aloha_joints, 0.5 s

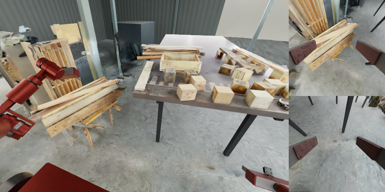R joints 111 -77 -85 -77 16 54 -10, 599 -418 -221, 73 -2 -69, -1 -100 2, 94. L joints -129 -41 108 -90 -22 77 -41, 647 750 98, 65 41 -64, 53 -85 0, 94. Torso joints 519. Base. Head 20 35. Camera 103 21 488, 77 28 -57, 34 -94 0
[-2.257, -0.710, 1.889, -1.567, -0.392, 1.344, -0.715, 1.00, 1.945, -1.346, -1.476, -1.346, 0.279, 0.936, -0.170, 1.00, 0.519, 0.000, 0.000, 0.000, 0.349, 0.608]

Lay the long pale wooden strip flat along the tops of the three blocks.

[-2.257, -0.710, 1.889, -1.567, -0.392, 1.343, -0.715, 1.00, 1.945, -1.346, -1.476, -1.345, 0.279, 0.936, -0.170, 1.00, 0.519, 0.024, -0.006, -0.046, 0.348, 0.607]
